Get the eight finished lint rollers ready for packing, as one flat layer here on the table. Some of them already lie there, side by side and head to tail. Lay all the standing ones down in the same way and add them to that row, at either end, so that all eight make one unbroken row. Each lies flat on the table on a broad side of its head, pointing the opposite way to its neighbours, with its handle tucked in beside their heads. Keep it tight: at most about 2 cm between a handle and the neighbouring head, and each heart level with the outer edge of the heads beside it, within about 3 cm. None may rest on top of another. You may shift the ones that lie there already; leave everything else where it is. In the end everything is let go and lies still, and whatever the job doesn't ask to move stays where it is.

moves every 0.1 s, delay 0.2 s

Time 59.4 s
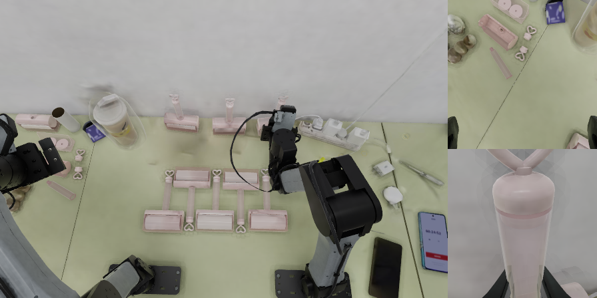C567 R543679359511519598599497489020 L399631293472589537588508548098

R501492494
R501499494
R500496495
R500495495
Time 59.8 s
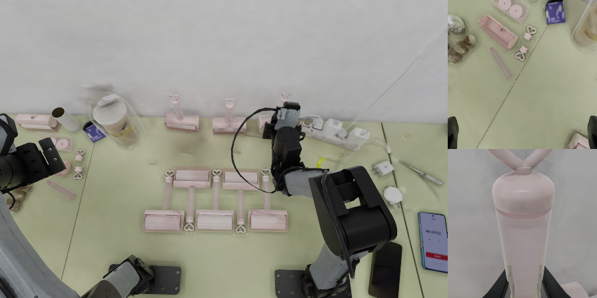C567 R543674358511517598599498489020 L399631293472589537588508548098

R500494496
R500492498
R500490499503500501490
R500490500503500501490
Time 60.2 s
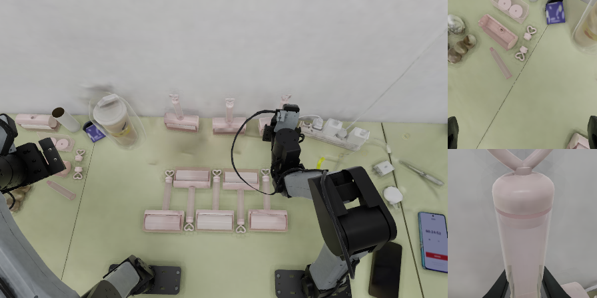C567 R543676357512519597599497489020 L399631293472589537588508548098

R500493501
R500496501
hold
hold
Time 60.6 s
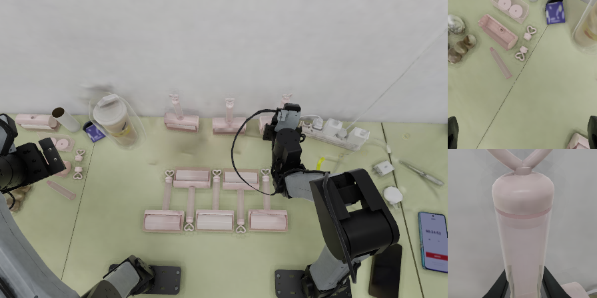C567 R543673357512517598599497488020 L399631293472589537588508548098

hold
R493495494499498496490
R486490489498495491490
R480485480496492485490
R478484476494490479490
R476491476492489475490
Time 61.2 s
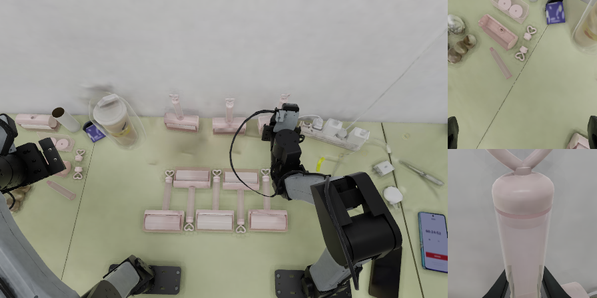C567 R539669354509515599599493492020 L399631293472589537588508548098

R472499478490489473490
R466509480489488472490
R463515482488488471490
R475515488490491478490
